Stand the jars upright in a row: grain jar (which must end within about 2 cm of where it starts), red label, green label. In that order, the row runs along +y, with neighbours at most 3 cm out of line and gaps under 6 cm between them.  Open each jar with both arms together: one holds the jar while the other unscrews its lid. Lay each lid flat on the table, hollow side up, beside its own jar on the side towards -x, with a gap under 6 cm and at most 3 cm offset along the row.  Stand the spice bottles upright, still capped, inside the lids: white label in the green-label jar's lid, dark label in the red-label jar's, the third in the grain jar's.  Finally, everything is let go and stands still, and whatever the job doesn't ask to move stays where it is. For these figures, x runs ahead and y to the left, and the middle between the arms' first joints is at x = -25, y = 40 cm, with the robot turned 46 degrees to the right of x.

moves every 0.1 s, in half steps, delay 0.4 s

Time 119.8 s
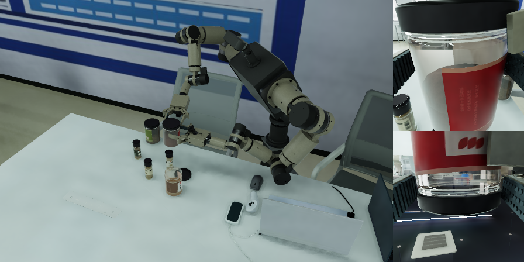C534 R469754638477527406597500477074e492679747 L468759637410500543543499590079e596788607

R500500500500494500490
R500502500 L500500500500504500490
hold
hold
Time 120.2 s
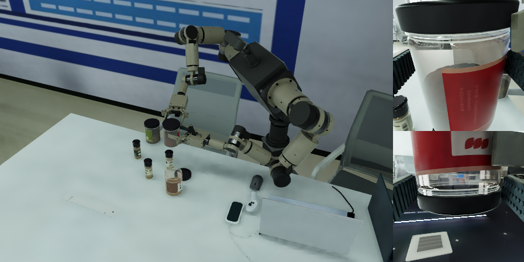C534 R469753638483527405598500482074e489680749 L468759636412501548548499588079e594789602

hold
hold
R500502500501496498490 L500500500500502500490
R497502501 L500500500500504500490
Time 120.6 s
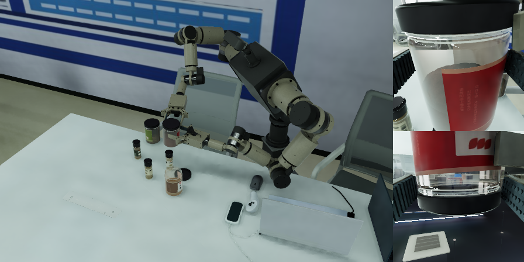C534 R469754638484527405599500483074e488681750 L468759636413501549549499587079e593789600

R497500501502494501490 L500500500499506502490
R500500500502492501490 L500500500500508500490
R497502501501492498490 L498502499500510500490
R497502501501490498490 L498500499500512500490
R498502499500488500490 L500500500498512499490
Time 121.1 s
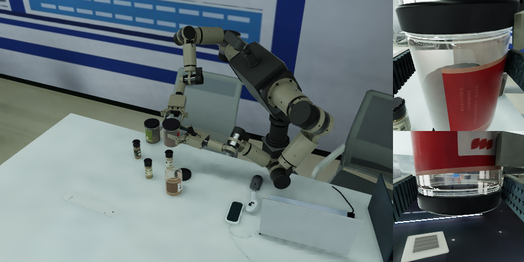C534 R469753638488527405599500487074e486682753 L468759636414500552552500586079e592788597

R498502499500488500490 L499500497498510499490
R497502501501488498490 L499500497500512500490
R497502501503488499490 L498500499500514500490
R496504500502486501490 L499502497500514500490
